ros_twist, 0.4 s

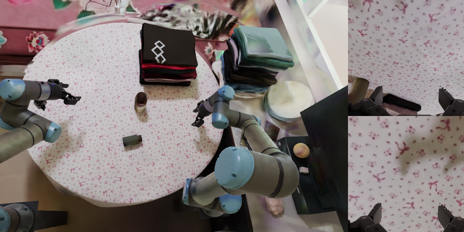R 450 -396 60, 0 22 -97, -96 28 6, 87. L 554 235 153, 43 -49 -76, 76 65 1, 87. Camera -8 2 1128, 39 -24 -89, -10 -97 21

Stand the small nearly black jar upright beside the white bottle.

right_twist: {linear: {x: -0.069, y: 0.386, z: -0.020}, angular: {x: 0.65, y: -0.14, z: 0.54}}
right_gripper: {position: 0.087}
left_twist: {linear: {x: 0.000, y: 0.000, z: 0.000}, angular: {x: 0.00, y: 0.00, z: 0.00}}
left_gripper: {position: 0.088}
